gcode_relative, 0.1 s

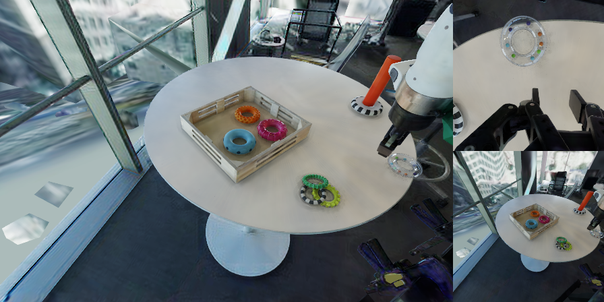R 429 -25 90, 4 -32 -95, -23 92 -32, 41. Camera 290 524 479, 60 -34 -73, -48 -88 1

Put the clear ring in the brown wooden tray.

G91 G1 X-5.2 Y-6.3 Z-3.1 A0.3 B0.2 C-0.9 S41.5
